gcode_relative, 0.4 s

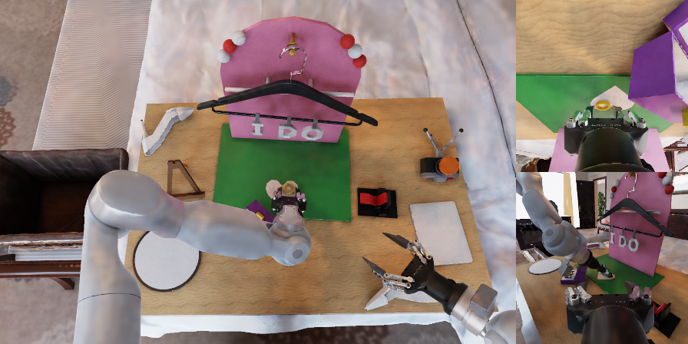R 382 -191 254, 54 76 -35, 82 -58 0, 77. L 561 16 93, 70 4 -71, -6 100 0, 39. Camera 167 26 1077, 40 8 -91, 14 -99 -2

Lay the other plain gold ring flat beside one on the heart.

T1 G91 G1 X0.0 Y0.0 Z0.0 A0.0 B0.0 C0.0 S77.6
T2 G91 G1 X-14.8 Y-0.5 Z14.0 A0.0 B0.0 C0.1 S38.3
